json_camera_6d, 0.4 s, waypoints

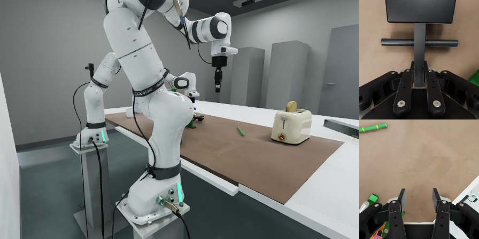R 194 -149 931, 0 98 22, -27 21 -94, 48. L 84 -17 1459, 2 98 20, -30 20 -93, 17. Camera 327, 0 -98 -22
{"right": {"position": [0.194, -0.149, 0.931], "rotation": [0.963, 0.062, -0.262, -0.269, 0.211, -0.940], "gripper": 0.048}, "left": {"position": [0.084, -0.017, 1.459], "rotation": [0.953, 0.046, -0.299, -0.302, 0.195, -0.933], "gripper": 0.017}}

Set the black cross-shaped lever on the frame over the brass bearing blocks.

{"right": {"position": [0.194, -0.148, 0.931], "rotation": [0.961, 0.070, -0.267, -0.276, 0.211, -0.938], "gripper": 0.048}, "left": {"position": [0.085, -0.050, 1.453], "rotation": [0.955, 0.021, -0.295, -0.293, 0.206, -0.934], "gripper": 0.000}}
